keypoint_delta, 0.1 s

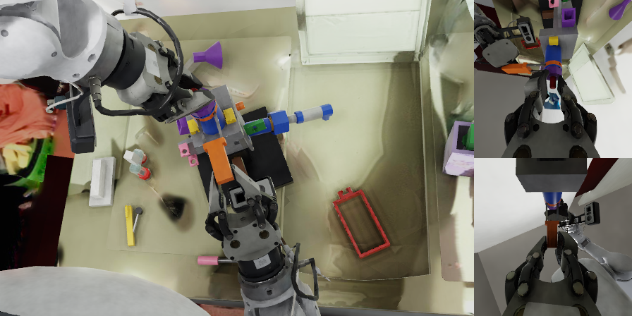R -153 590 196, -17 -71 68, -96 -3 -27, 19. L -181 540 284, 35 93 8, -24 1 97, 15. Camera 847, -21 92 34, 97 23 0

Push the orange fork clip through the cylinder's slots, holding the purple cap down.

R499500501481499496518500506 L500500500501500496499500504
